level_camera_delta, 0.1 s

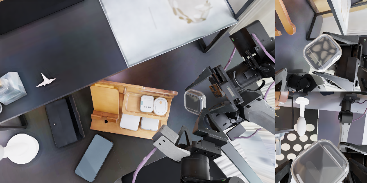R 152 525 69, -83 33 -46, 50 7 -86, 69. L 134 500 12, 16 46 88, 31 -86 40, 89. Camera 787, 0 99 17, 100 0 0

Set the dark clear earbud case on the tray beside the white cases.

R499499501501500501473 L500500500500500500499
